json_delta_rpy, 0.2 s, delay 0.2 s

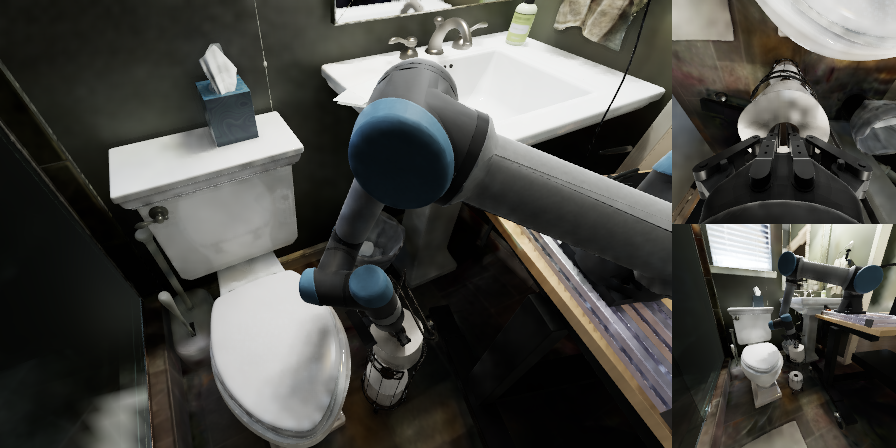R 350 -83 478, -34 -8 -94, 30 -95 -3, 11. Camera 565 273 1275, -11 -68 -72, -99 16 0

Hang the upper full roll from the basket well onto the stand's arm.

{"arm": {"position": {"x": 5.1, "y": 1.2, "z": 11.3}, "rotation": {"roll": -0.2, "pitch": 0.9, "yaw": 0.4}, "grip": 0.47}}
